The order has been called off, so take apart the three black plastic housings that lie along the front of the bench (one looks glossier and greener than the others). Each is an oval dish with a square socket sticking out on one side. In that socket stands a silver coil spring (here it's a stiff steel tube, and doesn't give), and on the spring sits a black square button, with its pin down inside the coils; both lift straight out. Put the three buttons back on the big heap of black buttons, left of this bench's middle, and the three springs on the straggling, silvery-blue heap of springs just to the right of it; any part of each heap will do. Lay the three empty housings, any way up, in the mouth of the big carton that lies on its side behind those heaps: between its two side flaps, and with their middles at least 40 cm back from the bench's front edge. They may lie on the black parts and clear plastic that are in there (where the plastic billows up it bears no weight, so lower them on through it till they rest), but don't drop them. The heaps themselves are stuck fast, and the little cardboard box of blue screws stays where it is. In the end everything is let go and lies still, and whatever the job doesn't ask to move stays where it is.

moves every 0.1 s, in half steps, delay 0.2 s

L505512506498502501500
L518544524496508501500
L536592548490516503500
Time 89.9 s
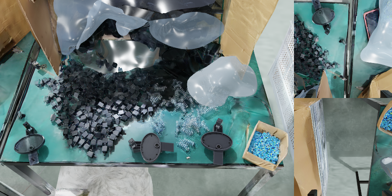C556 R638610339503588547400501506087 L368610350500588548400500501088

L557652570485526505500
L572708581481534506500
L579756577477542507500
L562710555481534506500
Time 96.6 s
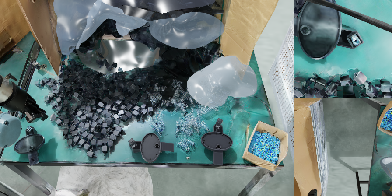C556 R638610339503588547400501506087 L407691366530595510458503591017

L636510526510578481490
L602510518508560485490
L567508511505540490490
L539506506503524495490
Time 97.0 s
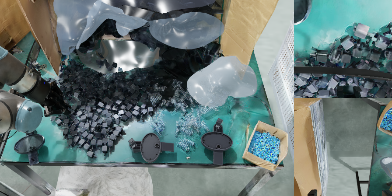C556 R638610339503588547400501506087 L423691370539592502490502600017

L521504503500512497490
L511504501
L504504499
hold
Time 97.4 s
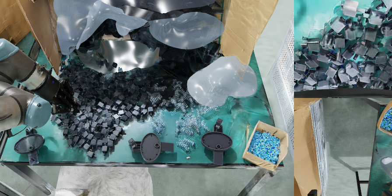C556 R638610339503588547400501506087 L429692371542591499503500600017

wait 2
L500512500
L500520500
L500526500
L500530500
L499530498
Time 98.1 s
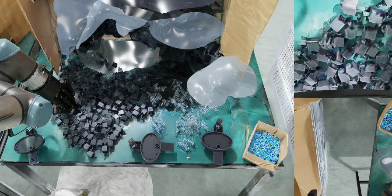C556 R638610339503588547400501506087 L430693371542591498504500600017

L499530498
L499526498
L499522498
L499516498500500500515
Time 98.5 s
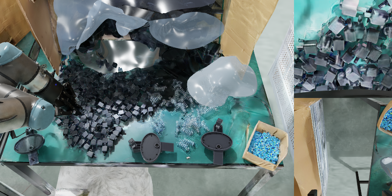C556 R638610339503588547400501506087 L430696371542591498504500600017

L499510498500500500515
L499506498500500500515
L499504498500500500515
L500502500500500500514
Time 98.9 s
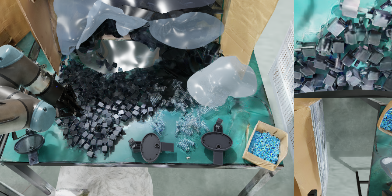C556 R638610339503588547400501506087 L430698371542591498504500600017

hold
hold
hold
hold
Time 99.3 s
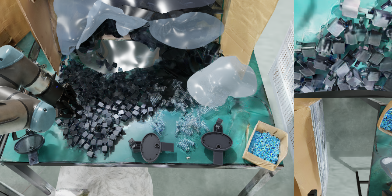C556 R638610339503588547400501506087 L430699371542591498504500600032

hold
hold
hold
L500488500500500500540
L500476500500500500540
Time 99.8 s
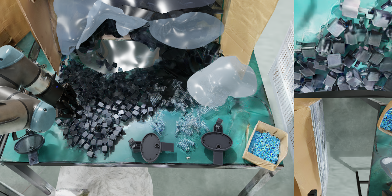C556 R638610339503588547400501506087 L430699371542591498504500600032

L500464500500500500540
L501456502502500499540
L500464500502500499540
L500474500502500499534
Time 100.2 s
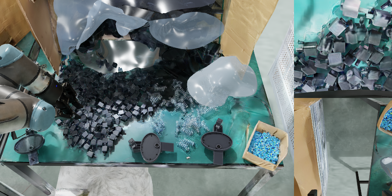C556 R638610339503588547400501506087 L430697371542591498504501600047

L500484500502500499519
L501490502500500500517
L501494502500500500513
L500494503500500500505
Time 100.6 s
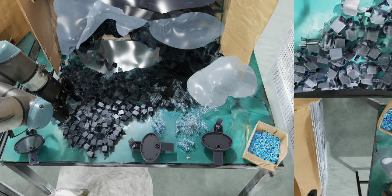C556 R638610339503588547400501506087 L430694371542591498504501600084

L501496502
L501496502
L501496502
L500496500
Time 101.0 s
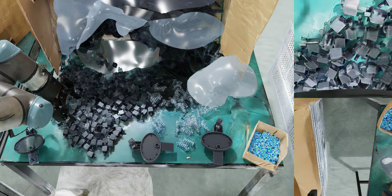C556 R638610339503588547400501506087 L430693371542591498504501600088

L500496500
L500496500
L500496500
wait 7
L496502501501502502500
L487502500503506503500
L473502499505514506500
L456502498508524509500
L439502494510534512500
L424500491513542515500
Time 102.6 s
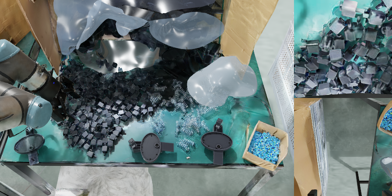C556 R638610339503588547400501506087 L428693371541591497508499600088

L409500486513552518500
L398498482514558520500
L388496477511564519500
L383494471511568519500
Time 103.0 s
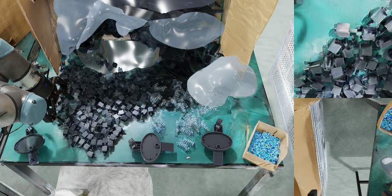C556 R638610339503588547400501506087 L420694370535594496523496597088

L379492466508572519500
L381490462506572516500
L385488461503570516500
L392486460500568513500
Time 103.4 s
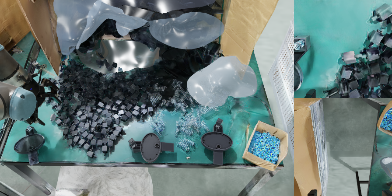C556 R638610339503588547400501506087 L404693366524597491553495585088

L404486461499562511500
L416486464498554510500
L432488469498544507500
L449492478497532505500
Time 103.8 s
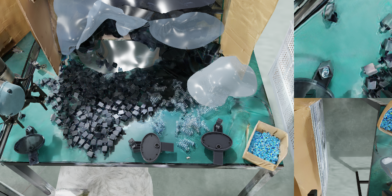C556 R638610339503588547400501506087 L393692361517598486572497569088

L467494486498522504500
L481496493498512501500
L489498496500506500500
L494498500
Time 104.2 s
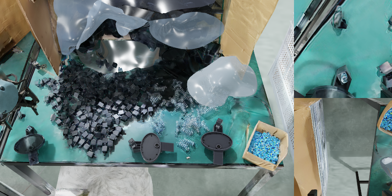C556 R638610339503588547400501506087 L387691358512598483582500558088

hold
hold
hold
hold
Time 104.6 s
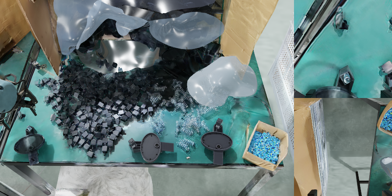C556 R638610339503588547400501506087 L386690358512598483583500556088

L500512500507500505460
L500524503513500510460
L500536503520500514460
L500544503523500517490
L500546503526502518460
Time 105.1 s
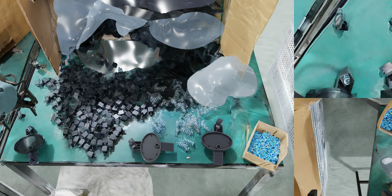C556 R638610339503588547400501506087 L386691358510598485583500556084

L500546503526502518475
L498536501520502514490
L498530501513500510491
L498526501508500506495
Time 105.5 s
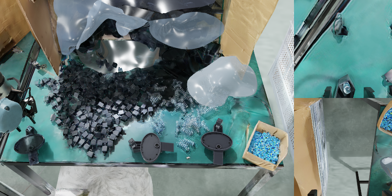C556 R638610339503588547400501506087 L386697359503600495583500556047

L500518500505500503487
L500514500501500502487
L499510498501500502487
L499506498
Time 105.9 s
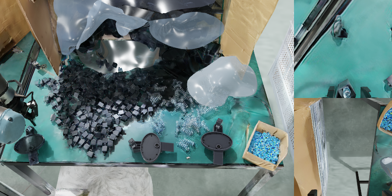C556 R638610339503588547400501506087 L385700359500600500583500556040

L499504498500500500493
L499504498
hold
hold
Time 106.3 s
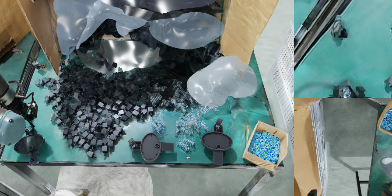C556 R638610339503588547400501506087 L385700359500600501583499556027

L500504497
L500504497
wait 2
L500502500498500501474
L500502500498500501474
L500502500498500501474
hold
L501498502500500500482
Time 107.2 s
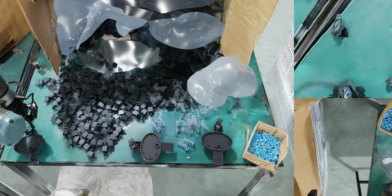C556 R638610339503588547400501506087 L385700359500600500583500556023

L501498502500500500489
L501498502500500500489
L500498500500500500489
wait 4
L501488502
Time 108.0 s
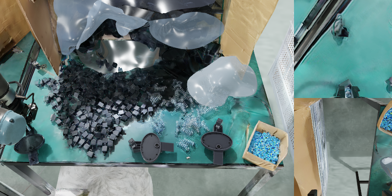C556 R638610339503588547400501506087 L385700358500600499583501556012

L501476502
L501464502
L501456502
L500452500
L500450500
L500448500
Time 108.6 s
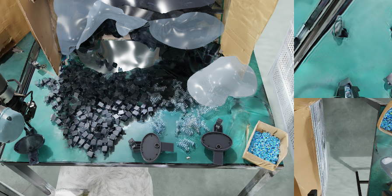C556 R638610339503588547400501506087 L385697359500600499583501556012

L500460500
L500472500
L500484500
L501490502
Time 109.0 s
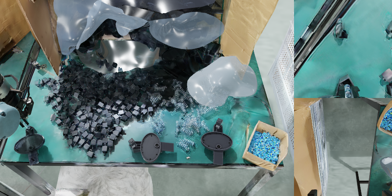C556 R638610339503588547400501506087 L385692359500600499583501556012

L500496503
hold
hold
hold
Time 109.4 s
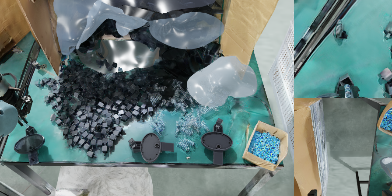C556 R638610339503588547400501506087 L385690359500600500583500556012

hold
L508502506501502502490
L536500527504506505490
L580498553508512509490
L638496585513520515490
L702494607518526521490
L767494616526532525490
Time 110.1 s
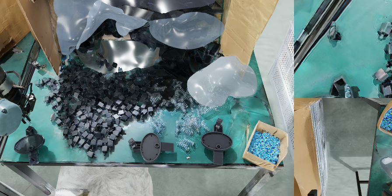C556 R638610339503588547400501506087 L389689362498600501584501554012

L727496590521526519490
L775498578527530519490
L709500551520522512490
L767502538527528514490
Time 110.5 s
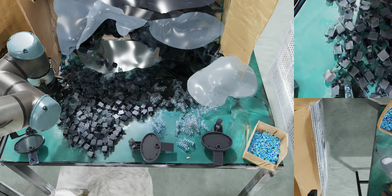C556 R638610339503588547400501506087 L419688376489599512590505543012

L707504521521522509490
L772506504526528509490
L710506497521520506490
L772508473528526505490
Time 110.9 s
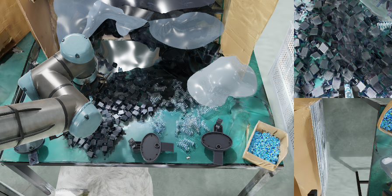C556 R638610339503588547400501506087 L443688381486597522594506535012

L708508472521520503490
L757510447525524502490
L697508453520518502490
L731510429524522500490
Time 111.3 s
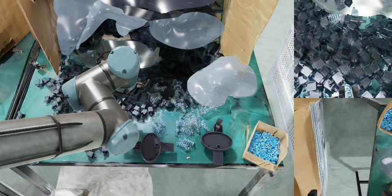C556 R638610339503588547400501506087 L472689379487594533596505526012

L740512408524524498490
L692512423520518499490
L680512418519518497490
L636510431515514495490
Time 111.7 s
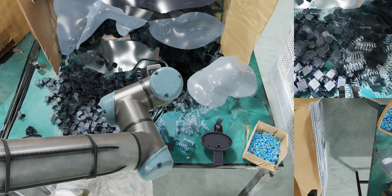C556 R638610339503588547400501506087 L499690372490590543598503517012

L593508449510510497490
L558506466506506498490
L531504481
L515504490
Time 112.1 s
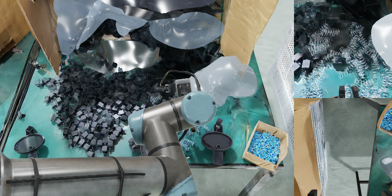C556 R638610339503588547400501506087 L517691364494587549599501511012

L509504495
L505504496
L503504497
L502502499
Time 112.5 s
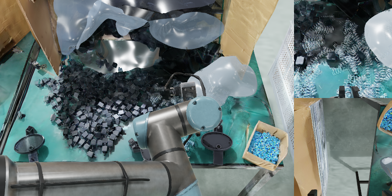C556 R638610339503588547400501506087 L520691362495587550599500510012

L500502497
hold
hold
L500504497
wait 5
L500512500
L500520500
L500526500
L500528500
L500528500
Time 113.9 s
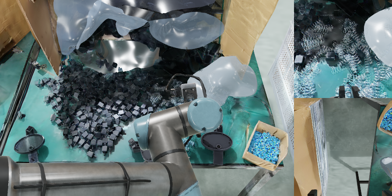C556 R638610339503588547400501506087 L520692362495587550599500510012

L500526500
L500522500
L500518500
L500512500500500500515
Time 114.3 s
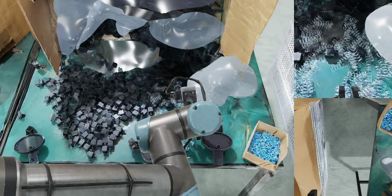C556 R638610339503588547400501506087 L520695362495587550599500510012

L500508500500500500515
L498504501500500500515
L498502501500500500515
L498500501500500500513
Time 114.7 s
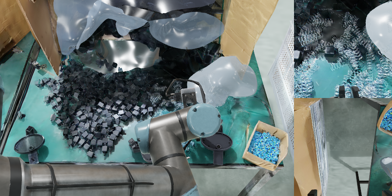C556 R638610339503588547400501506087 L520697362495587550599500510013

hold
hold
hold
hold
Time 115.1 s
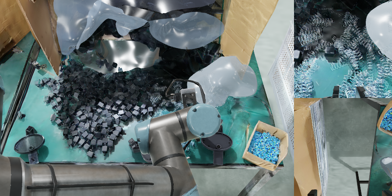C556 R638610339503588547400501506087 L520697362495587550599500510027

hold
hold
hold
L502488499500500500540
L502476499500500500540
